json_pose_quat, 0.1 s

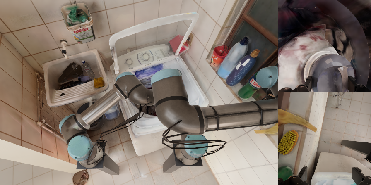R 152 -616 228, 0 0 -100, -51 86 0, 88. L 580 -189 -317, -2 43 -90, -5 90 43, 71. Camera -189 -21 962, 52 1 -85, -2 -100 -2
{"right": {"position": [0.152, -0.616, 0.228], "rotation": [0.001, 0.262, -0.965, 0.002], "gripper": 0.088}, "left": {"position": [0.580, -0.189, -0.317], "rotation": [0.006, 0.027, -0.975, -0.221], "gripper": 0.071}}

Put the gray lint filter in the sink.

{"right": {"rotation": [0.000, 0.262, -0.965, 0.001]}, "left": {"position": [0.580, -0.189, -0.296], "rotation": [0.005, 0.025, -0.975, -0.220], "gripper": 0.031}}
